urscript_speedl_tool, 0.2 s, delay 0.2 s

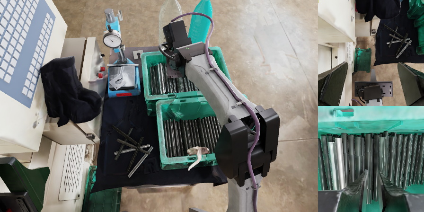R 61 578 418, -3 81 58, 100 -2 8, 16. L -246 337 35, -4 59 81, 100 0 4, 87. Camera 706, 0 90 44, 100 0 0

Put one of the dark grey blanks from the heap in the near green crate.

speedl(in_tool([-0.075, -0.095, -0.104, -0.07, 0.05, 0.19]), a=5) # right
rq_move(204) # right
speedl(in_tool([0.000, 0.000, 0.000, 0.00, 0.00, 0.00]), a=5) # left
rq_move(0) # left
